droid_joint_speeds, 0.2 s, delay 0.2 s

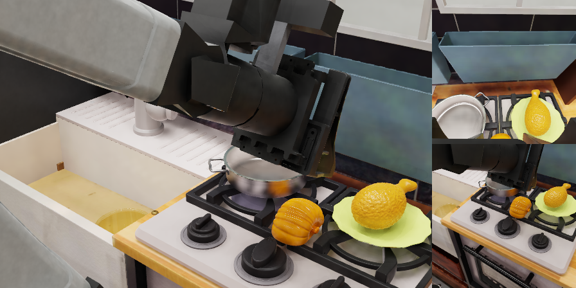R joints 2 63 31 3 8 2, 330 -9 97, 87 -10 -48, -10 -99 4, 53. Camera -146 -274 398, 69 56 -46, 63 -77 0

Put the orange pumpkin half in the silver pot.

[-0.01, 0.00, -0.02, 0.01, -0.02, -0.01, 0.29]
